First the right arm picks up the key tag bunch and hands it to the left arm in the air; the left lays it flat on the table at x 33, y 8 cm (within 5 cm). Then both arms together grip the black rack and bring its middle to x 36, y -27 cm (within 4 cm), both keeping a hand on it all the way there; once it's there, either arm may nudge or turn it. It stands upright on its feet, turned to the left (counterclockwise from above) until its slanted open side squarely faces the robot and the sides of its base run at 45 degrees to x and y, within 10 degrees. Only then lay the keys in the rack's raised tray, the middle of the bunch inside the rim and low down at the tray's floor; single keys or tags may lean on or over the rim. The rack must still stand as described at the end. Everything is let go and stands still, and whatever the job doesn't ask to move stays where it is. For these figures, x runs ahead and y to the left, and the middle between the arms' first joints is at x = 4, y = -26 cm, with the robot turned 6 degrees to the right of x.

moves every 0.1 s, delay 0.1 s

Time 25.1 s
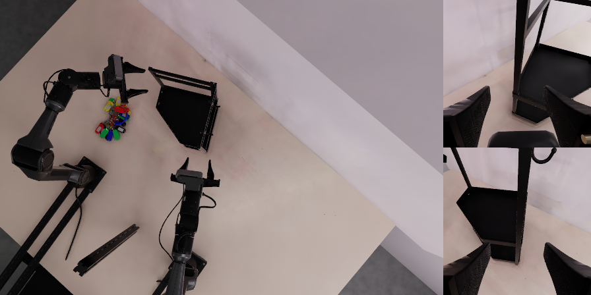C587 R480750253508556582599500490069 L431750323586550512516496401068

L500495502
L501495502
L500495502
L500495502
L500495502
L500495502
L500495502
L500496502
R502499504 L505496502
R503498508 L509497501
R505498513 L515497501
R505501516 L519499502
R505503525498499501476 L528500504500499500477
R505505532498499501476 L537501506500499500477
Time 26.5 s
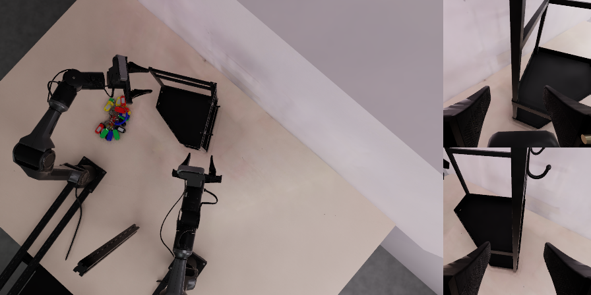C587 R482748258509554584599500489063 L436749323586549512515498401063

R503507526497499501483 L530501506500499500482
R501508516497499501494 L519501506500499500492
R499508507497499501495 L508501505500498501495
R499508503497499500500 L504501504
R498507501497499500461 L502501503500499501460
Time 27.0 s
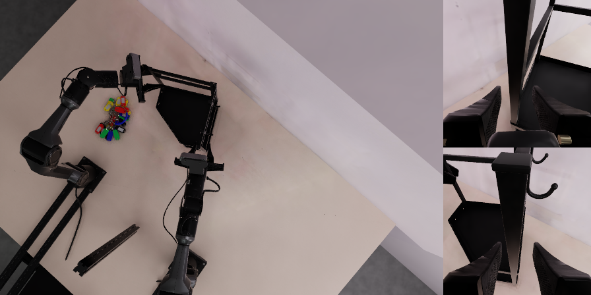C587 R484747267509553584599500489039 L446749324587548512515498401040

R498507500497499501462 L501501502500499501461
R498508500497499501478 L500501502500499501476
R499508499497500501491 L500501503500499501489
R499508499497499500491 L500501502500499501489
R499508499497499500491 L500501502500499500489
R499508499 L500501502
R499508499497499500491 L499501502
R499508499497499500491 L499501502
R499508499 L500501502
R499507499 L500501502
